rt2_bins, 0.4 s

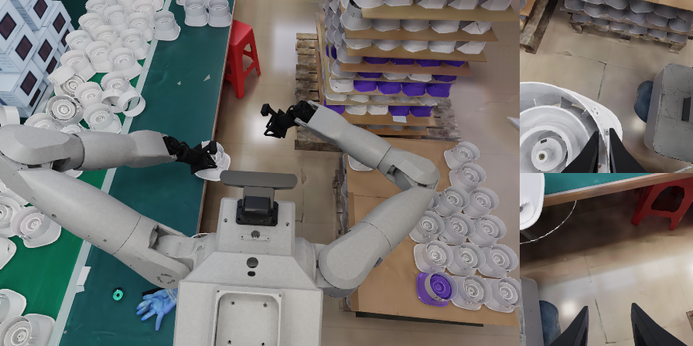R 600 -14 447, 15 63 -76, 97 -23 0, 34. L 421 188 443, 16 -63 -76, -97 -23 -1, 8. Camera -187 -15 1496, 49 2 -87, 5 -100 1

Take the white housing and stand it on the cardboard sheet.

0 112 165 144 127 130 158 154 145 88 123 128 128 104 255
